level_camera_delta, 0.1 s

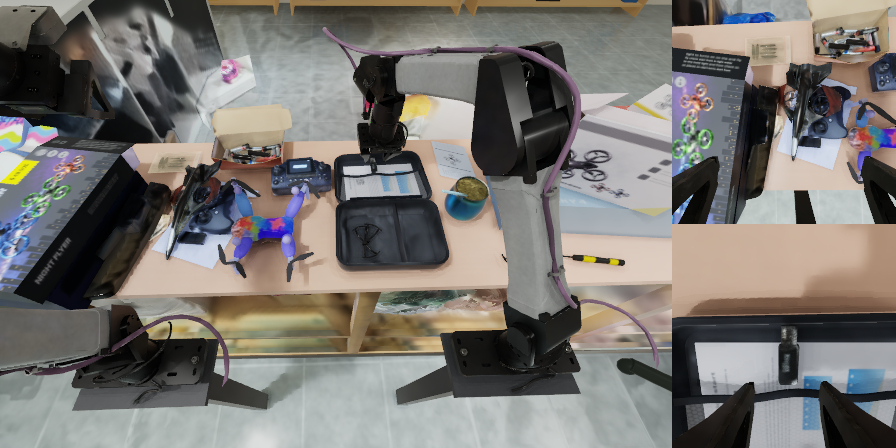R 103 503 542, -1 98 19, 100 0 8, 41. L -365 246 354, -2 87 49, 100 2 1, 90. Camera 558, 1 83 56, 100 -1 0

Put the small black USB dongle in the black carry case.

R501521503500501500499
